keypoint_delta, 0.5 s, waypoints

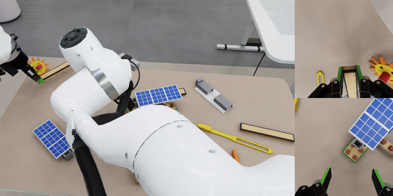R -97 615 477, 19 96 21, 80 -3 -60, 88. L -465 674 661, 18 97 18, -72 0 70, 31. Camera 738, 0 77 64, 100 0 0

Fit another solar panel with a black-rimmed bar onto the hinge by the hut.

R433512454441504452493502565 L500500500522500478478500522
